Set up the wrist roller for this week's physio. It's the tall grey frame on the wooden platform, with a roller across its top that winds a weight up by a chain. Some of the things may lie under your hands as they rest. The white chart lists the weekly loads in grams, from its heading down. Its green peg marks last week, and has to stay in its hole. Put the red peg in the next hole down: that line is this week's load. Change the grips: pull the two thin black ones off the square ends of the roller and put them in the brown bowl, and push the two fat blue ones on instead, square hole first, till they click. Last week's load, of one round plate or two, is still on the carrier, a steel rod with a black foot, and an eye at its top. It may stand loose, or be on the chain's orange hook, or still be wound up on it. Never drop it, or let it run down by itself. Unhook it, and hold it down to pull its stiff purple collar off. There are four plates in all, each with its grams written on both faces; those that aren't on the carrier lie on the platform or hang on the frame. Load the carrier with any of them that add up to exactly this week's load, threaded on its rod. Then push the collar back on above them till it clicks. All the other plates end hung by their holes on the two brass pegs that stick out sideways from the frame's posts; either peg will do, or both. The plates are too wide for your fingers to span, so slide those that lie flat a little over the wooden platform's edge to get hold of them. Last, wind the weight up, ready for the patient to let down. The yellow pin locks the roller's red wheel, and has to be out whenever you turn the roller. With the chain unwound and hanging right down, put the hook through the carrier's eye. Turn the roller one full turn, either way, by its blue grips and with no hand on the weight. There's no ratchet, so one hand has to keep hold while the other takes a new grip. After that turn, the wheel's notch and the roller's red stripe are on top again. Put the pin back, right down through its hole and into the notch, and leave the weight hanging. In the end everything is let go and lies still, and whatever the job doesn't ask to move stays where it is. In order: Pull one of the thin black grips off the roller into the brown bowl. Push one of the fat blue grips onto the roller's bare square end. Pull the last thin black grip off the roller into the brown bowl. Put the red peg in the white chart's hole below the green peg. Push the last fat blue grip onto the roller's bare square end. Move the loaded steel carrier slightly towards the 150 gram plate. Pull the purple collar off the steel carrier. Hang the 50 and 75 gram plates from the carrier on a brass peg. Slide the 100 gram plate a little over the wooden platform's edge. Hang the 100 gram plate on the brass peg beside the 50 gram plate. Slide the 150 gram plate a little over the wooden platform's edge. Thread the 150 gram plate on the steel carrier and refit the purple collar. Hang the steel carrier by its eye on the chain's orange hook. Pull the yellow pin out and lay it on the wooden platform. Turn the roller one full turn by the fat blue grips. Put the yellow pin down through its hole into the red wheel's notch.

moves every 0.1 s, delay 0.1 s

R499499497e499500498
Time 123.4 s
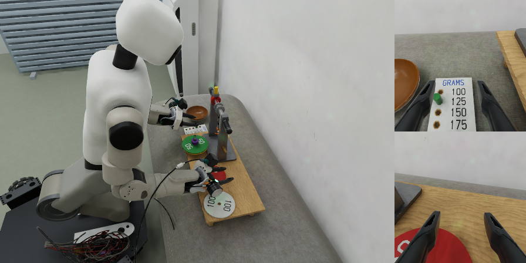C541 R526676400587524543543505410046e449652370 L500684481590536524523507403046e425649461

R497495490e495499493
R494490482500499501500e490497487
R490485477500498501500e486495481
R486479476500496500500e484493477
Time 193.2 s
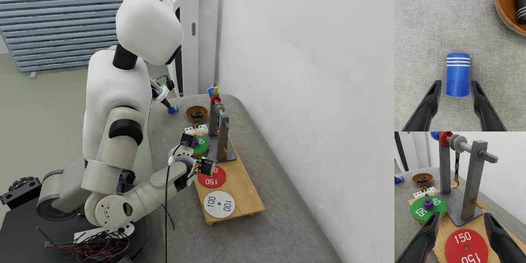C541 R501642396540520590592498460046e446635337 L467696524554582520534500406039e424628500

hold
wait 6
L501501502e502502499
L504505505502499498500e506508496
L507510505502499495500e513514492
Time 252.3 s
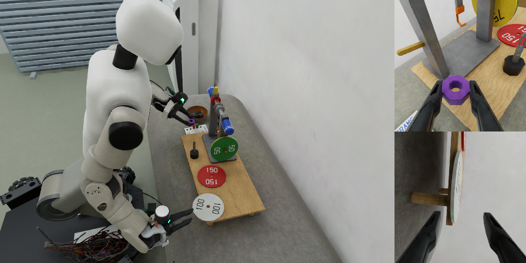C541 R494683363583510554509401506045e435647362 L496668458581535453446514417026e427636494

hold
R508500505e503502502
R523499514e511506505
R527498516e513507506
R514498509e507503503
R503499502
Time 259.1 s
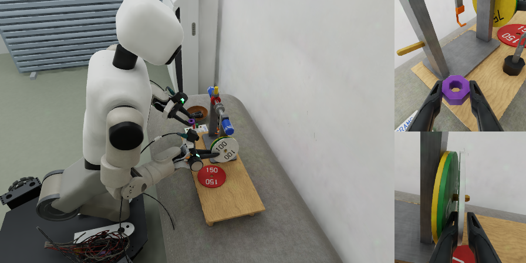C541 R517665413596508526527484405005e447652372 L496668458581535453446514417026e427636494

hold
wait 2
R500501500500500500514
R500501500500500500505
hold
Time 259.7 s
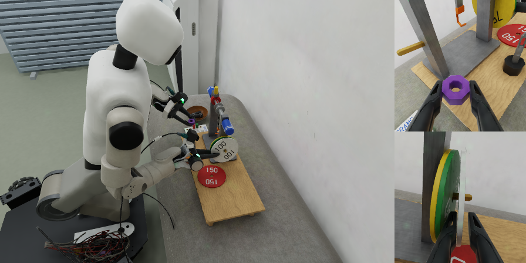C541 R517665414596509526527484405012e447652372 L496668458581535453446514417026e427636494

hold
hold
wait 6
R492499498e495499495
R477498493e485496487
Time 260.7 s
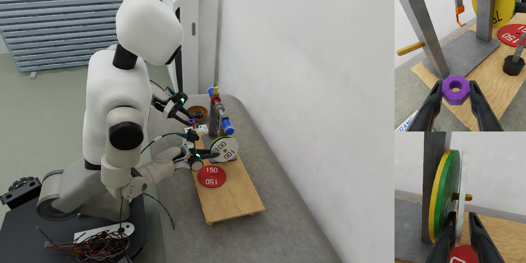C541 R516664413596508526527484405009e446652371 L496668458581535453446514417026e427636494

R474499492e482495485
R486500496e491497492
R496500499
hold
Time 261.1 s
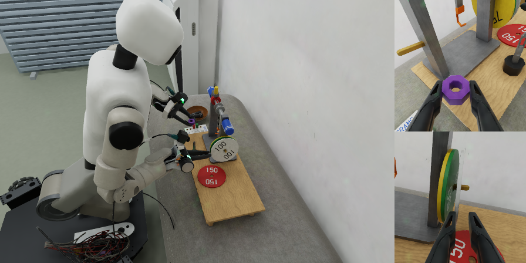C541 R510664412596508526527484405009e442651367 L496668458581535453446514417026e427636494

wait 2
R499503500498497502500e502500496
R499508500493490506500e507499486
R498514499487483510500e514496475
R496517495481479512500e519493469
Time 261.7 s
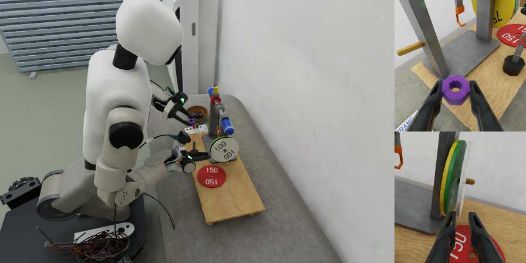C541 R508669411588524541546476415009e446649360 L496668458581535453446514417026e427636494

R493517490478478512500e520490468
R492513488479482510500e517489473
R495508490485489506500e511492483
R499503496495495502500e505497493
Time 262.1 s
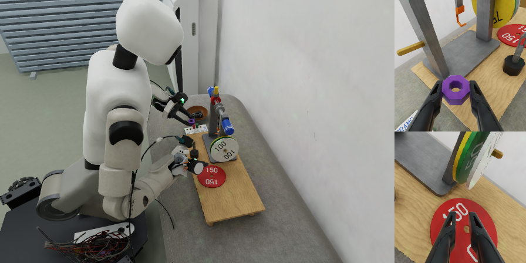C541 R506674408574546549566465434009e451647352 L496668458581535453446514417026e427636494

hold
hold
hold
hold
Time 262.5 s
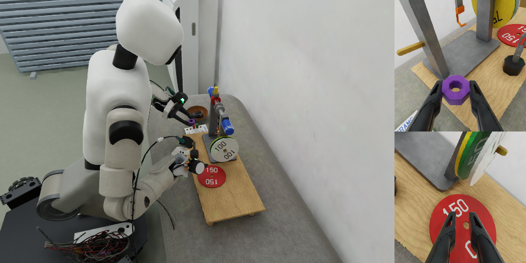C541 R506674408573547550568465435009e453646350 L496668458581535453446514417026e427636494

R500501502498498500500e503500500
R500503509492491500500e512501501
R500506515484482500500e523500503
R503507515476477499500e532498503
R507507508469476495500e538495504
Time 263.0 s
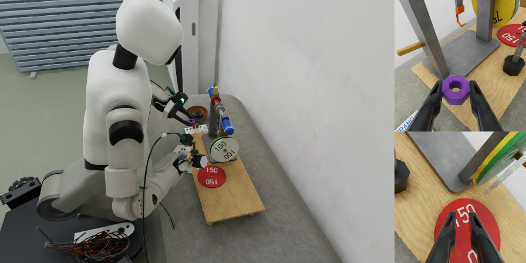C541 R505677413559560554581454462009e460645351 L496668458581535453446514417026e427636494

R514505498465477491500e538490504
R521502488464480488500e536487503
R525497484466485487500e531486503
R523494484472490488500e523488503
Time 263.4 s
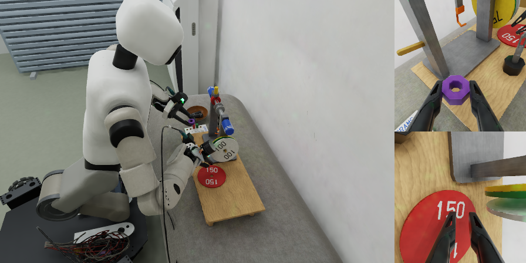C541 R513678408555577533576438517009e474642352 L496668458581535453446514417026e427636494

R516493489484495491500e514492501
R507497495494498496500e505496500
hold
hold
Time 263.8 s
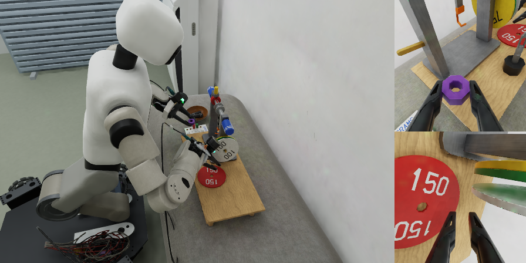C541 R516677405559577525571436529009e479639352 L496668458581535453446514417026e427636494

hold
hold
R500500501500500500536
R500500501500500500536
R500500500500500500522
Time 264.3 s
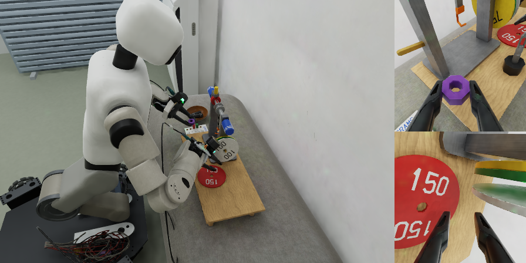C541 R517677406559577525571436530041e479639352 L496668458581535453446514417026e427636494

R500500500500500500505
hold
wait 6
R499505499e499501500
R498514498e498502501
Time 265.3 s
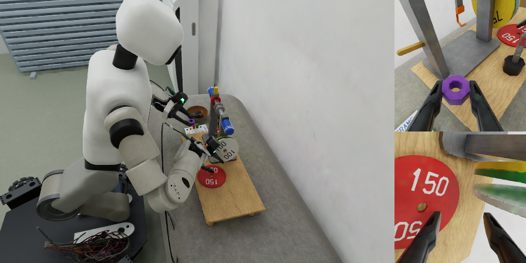C541 R517677405560576525570435530045e479639353 L496668458581535453446514417026e427636494

R497516498e498502501
R498508499e499502501
R499502500
hold
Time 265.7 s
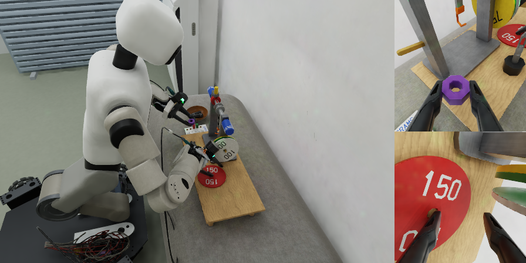C541 R516681405560576525570436530045e477640352 L496668458581535453446514417026e427636494

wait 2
R487502497e494501495
R464503491e483502486
R457503489e481501484
R475504494e490500492
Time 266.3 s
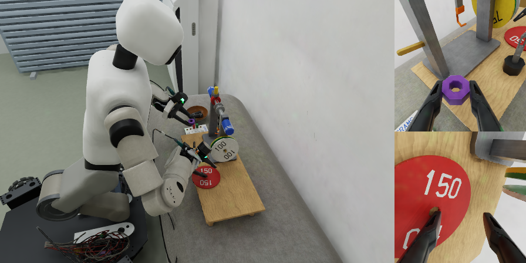C541 R506681403561575525570434529043e474640350 L496668458581535453446514417026e427636494

R492504498
R496503498
R496503498
R496503499
R497503499
R497503499
R497503499
R497503499
R497503499
R497503499
R497503499
R497503499
R497503499
R497498499e501499499
R499489499e503497498
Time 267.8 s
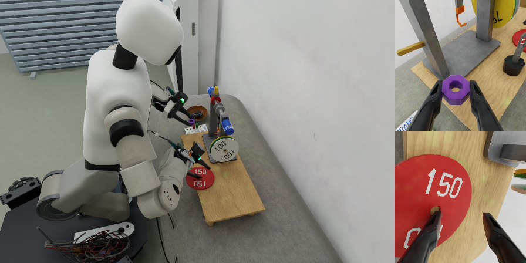C541 R504681402560576525570435529043e473640348 L496668458581535453446514417026e427636494

R501484500e504496498
R503490501e503498499
R501497500
hold
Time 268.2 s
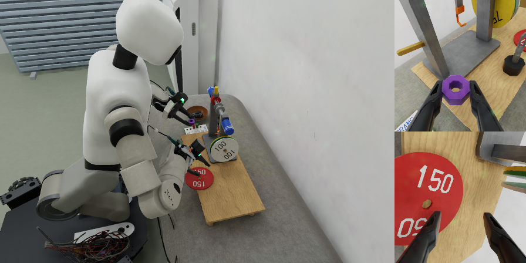C541 R504677402559577525571436530045e473639347 L496668458581535453446514417026e427636494

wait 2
R500500497e498499498
R497500489499501496500e492497491
R493498479498500492500e485494483
R488496474498498491500e481489478
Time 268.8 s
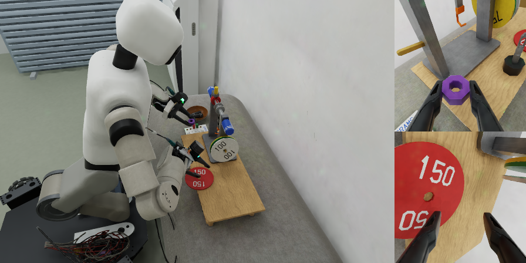C541 R503676398564573524566432530045e470637344 L496668458581535453446514417026e427636494

R486494473498497490500e480484476
R484491475497494490500e482481478
R484489480497492491500e485480481
R486489487498493493500e489483486
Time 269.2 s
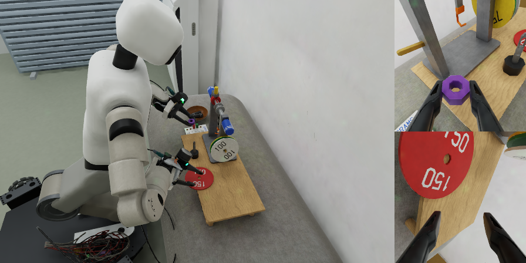C541 R497672388573563527552423538045e463631336 L496668458581535453446514417026e427636494

R491493494498495497500e494490492
R496498498e498496497
hold
hold
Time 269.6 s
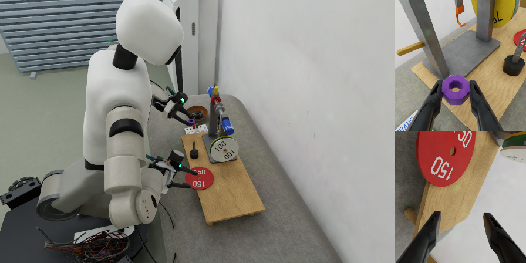C541 R495671386573561529548423541045e461628333 L496668458581535453446514417026e427636494

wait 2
R501501500501501498500e499502501
R503505499502504495500e498506503
R504511497503508493500e496511506
R504514498504510489500e494516510
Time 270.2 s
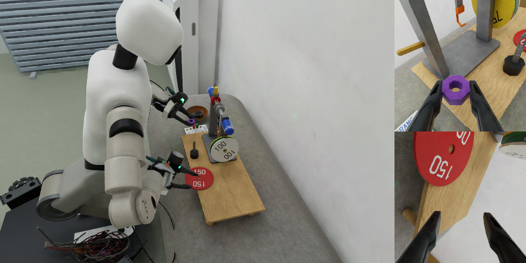C541 R496673386579555526545418536045e460631335 L496668458581535453446514417026e427636494

R501516500505509487500e493519513
R496516504507508486500e493520516
R491515508509506486500e493521518
R486513513510502487500e493520520
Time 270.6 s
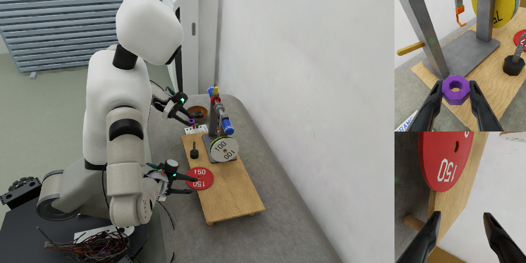C541 R495679387592534521529407522045e457638341 L496668458581535453446514417026e427636494

R483511516510499488500e494518520
R483509518511497489500e495516520
R484506517511496492500e496513518
R487504514508496495500e497509513
